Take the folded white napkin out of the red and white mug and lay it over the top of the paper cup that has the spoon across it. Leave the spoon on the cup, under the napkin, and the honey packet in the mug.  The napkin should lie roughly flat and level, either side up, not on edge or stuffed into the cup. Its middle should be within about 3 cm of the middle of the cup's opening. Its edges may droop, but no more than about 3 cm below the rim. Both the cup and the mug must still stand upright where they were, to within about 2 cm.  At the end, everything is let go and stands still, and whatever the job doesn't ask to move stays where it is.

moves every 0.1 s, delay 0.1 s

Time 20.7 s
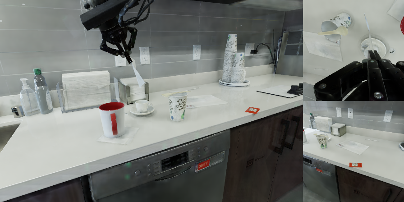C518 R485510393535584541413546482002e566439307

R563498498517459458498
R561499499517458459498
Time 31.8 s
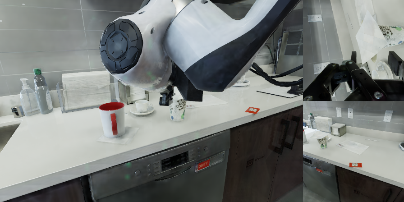C518 R519530385531534588489594467054e583431288

hold
hold
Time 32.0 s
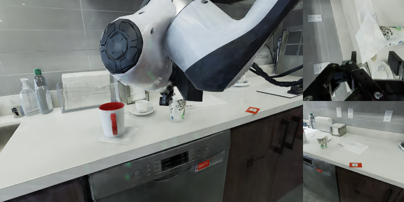C518 R519530385531534588489594467054e583431288

hold
hold
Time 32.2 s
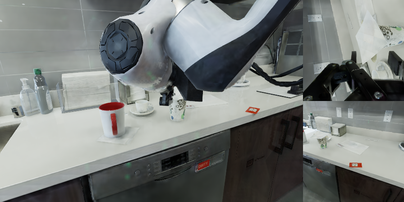C518 R519530385531534589489594467054e583431288

hold
hold
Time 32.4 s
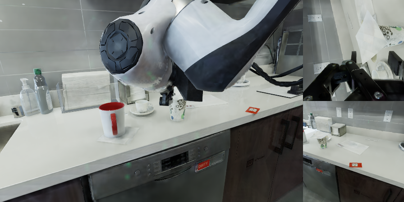C518 R519530385531534589489594467054e583431288

hold
hold
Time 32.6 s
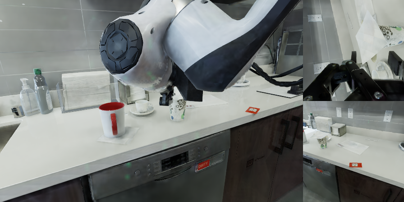C518 R519530385531534589489594467054e583431288

done
